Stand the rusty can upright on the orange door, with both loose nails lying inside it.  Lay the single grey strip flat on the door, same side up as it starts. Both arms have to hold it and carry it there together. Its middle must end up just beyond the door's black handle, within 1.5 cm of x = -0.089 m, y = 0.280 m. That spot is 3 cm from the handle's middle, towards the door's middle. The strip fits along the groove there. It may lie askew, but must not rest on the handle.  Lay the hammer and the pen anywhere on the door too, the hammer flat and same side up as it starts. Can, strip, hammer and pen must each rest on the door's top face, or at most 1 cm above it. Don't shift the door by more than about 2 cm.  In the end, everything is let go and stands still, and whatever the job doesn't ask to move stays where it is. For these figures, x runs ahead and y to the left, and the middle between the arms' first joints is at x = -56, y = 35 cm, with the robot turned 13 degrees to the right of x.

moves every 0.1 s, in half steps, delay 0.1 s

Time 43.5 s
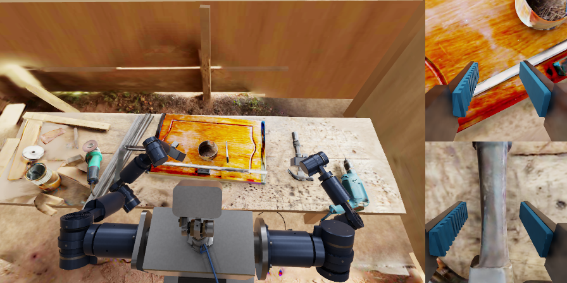C557 R621805404504592538600499492051e637746309 L449774408522591536584501446040e391748348

R500500498500500500460
R500500500500500500460
R500500500500500500467
R500500500500500500472
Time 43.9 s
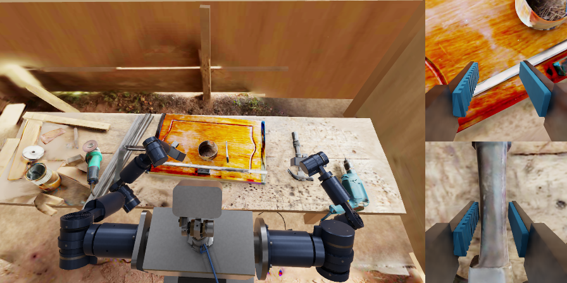C557 R621805403504592538600499492028e637746309 L449774408522591536584501446040e391748348

R500500500500500500472
R500500500500500500472
R500480500
R500462500
R500446500
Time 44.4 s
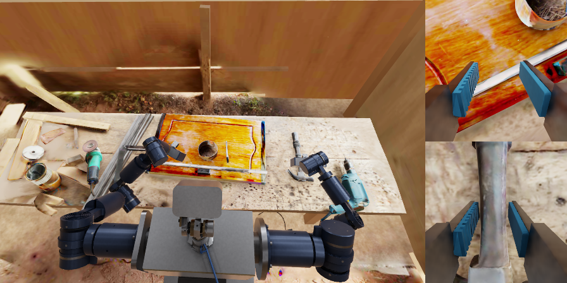C557 R620803402504593537600498492029e637745310 L449774408522591536584501446040e391748348

R500432502
R502458502e515476509
R500490500e510488501
hold
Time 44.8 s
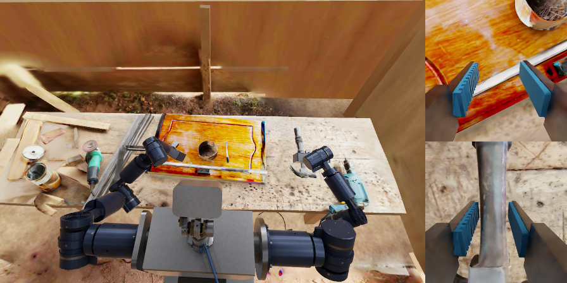C557 R621793403504593537600498492028e639742312 L449774408522591536584501446040e391748348

hold
hold
R478492509
R455486515500498500490
R425484524500494500490
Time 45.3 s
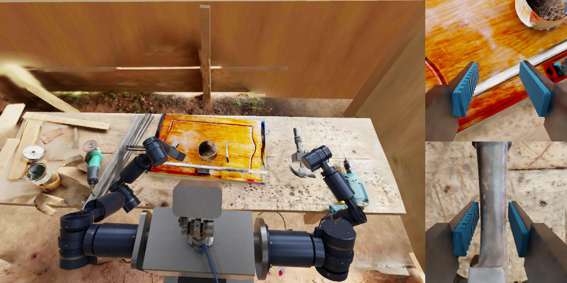C557 R618793403505593536600498492028e637741314 L449774408522591536584501446040e391748348

R406486530
R390492534502494500490
R382498537500494500490
R380498537500494500490
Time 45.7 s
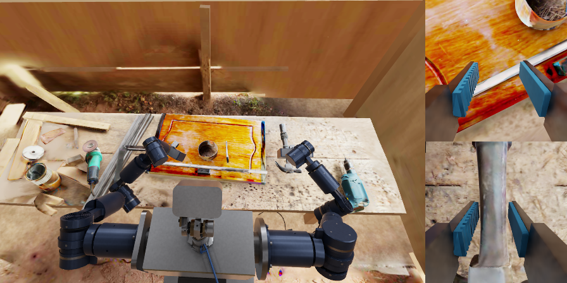C557 R597791410503593537600498495028e627741324 L449774408522591536584501446040e391748348

R378498537500494500490
R380498537500494500490
R378498537502494500490
R380498537502494500490
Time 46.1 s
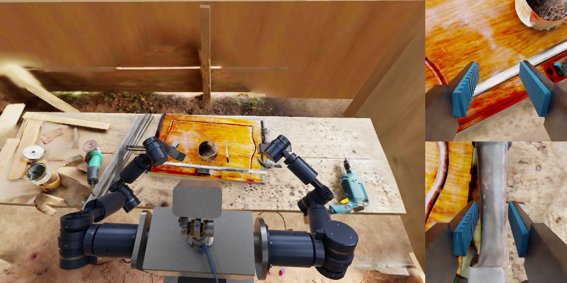C557 R568791419502593537600498499028e606739336 L449774408522591536584501446040e391748348

R384500537e394480532
R407516527e407492517
R431532518
R463532510
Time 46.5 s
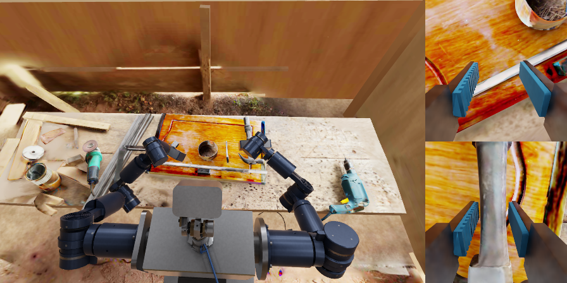C557 R548794425501593538600499501028e590736341 L449774408522591536584501446040e391748348

R488528503
R498516500
R500504500
hold
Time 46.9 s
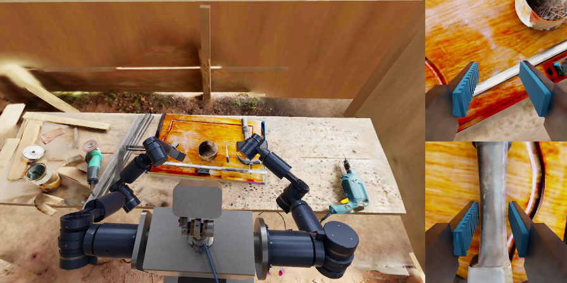C557 R547797426501592538600499501028e587737341 L449774408522591536584501446040e391748348

hold
R500500500500498500514
R500500500500498500514
R500500500500500500510
hold
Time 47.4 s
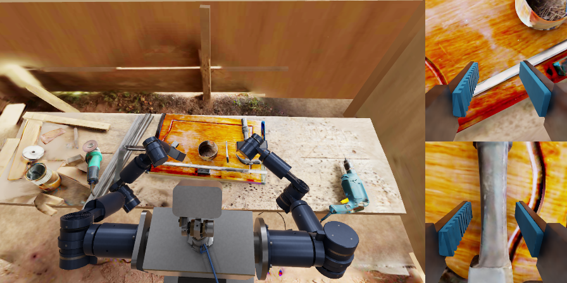C557 R547797426501592538600499501042e587736341 L449774408522591536584501446040e391748348

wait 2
R500474496
R500448492
R518434465494500498500
R533428440490502499500
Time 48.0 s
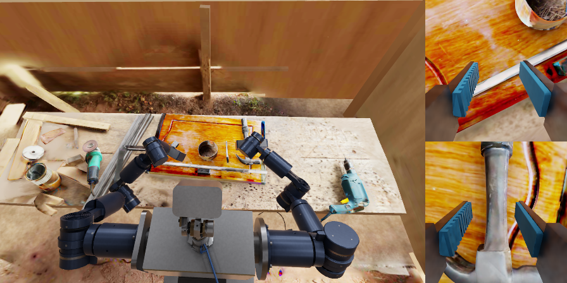C557 R547788422501593536600498503042e589736341 L449774408522591536584501446040e391748348

R549462413486502501500
R564498394480502501500e542548468
R570512388478502499500e538554460
R566514386480502499500
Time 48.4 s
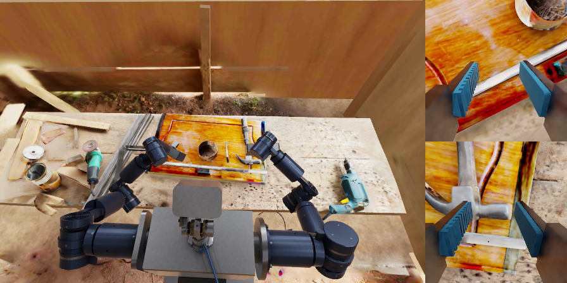C557 R559783402501597525600499501042e599741337 L449774408522591536584501446040e391748348

R568514386480504499500
R568514388480504499500
R566516388480502499500
R566520388480502501500
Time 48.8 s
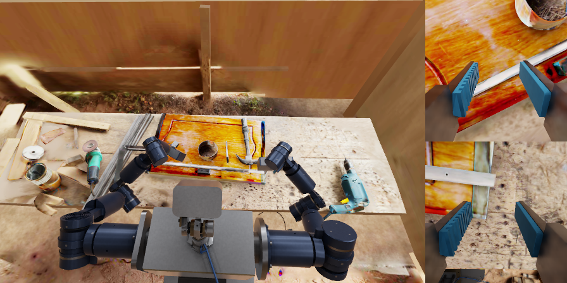C557 R572785380502599511600498499042e607749329 L449774408522591536584501446040e391748348

R553542413484502501500e563522444
R537566440488502501500e561516444
R522562467494500498500
R505550490
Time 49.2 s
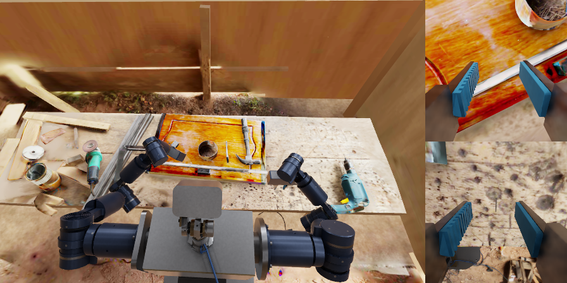C557 R583797362502600500600498497042e617754318 L449774408522591536584501446040e391748348

R500528498
R502508498
hold
hold
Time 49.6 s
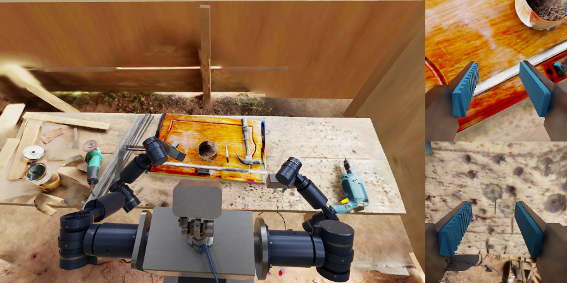C557 R582800362502600500600498498042e619756314 L449774408522591536584501446040e391748348

hold
R502516502500502502480
R504532504500506502480
R502532502
R500526500
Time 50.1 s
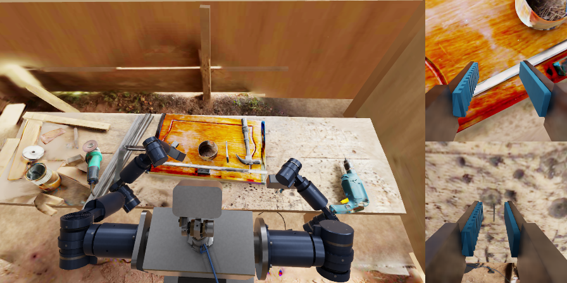C557 R582805363501600501600499495021e619756313 L449774408522591536584501446040e391748348

R500514500
hold
hold
hold
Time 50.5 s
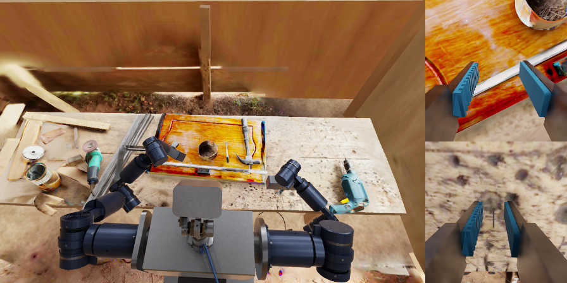C557 R582807363501600501600499495021e619757312 L449774408522591536584501446040e391748348

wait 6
R500502500
R500502500500498498500
hold
hold
hold
hold
R500500500502500500478
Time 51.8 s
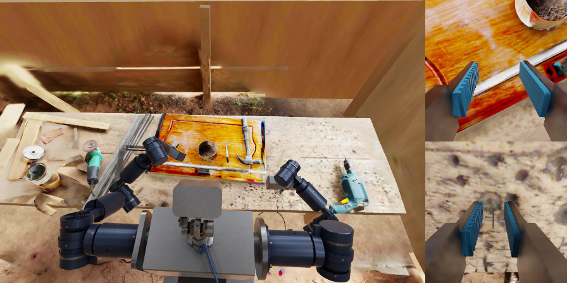C557 R583807363501600501600499496021e619757312 L449774408522591536584501446040e391748348

R500500500500500500478
hold
hold
hold
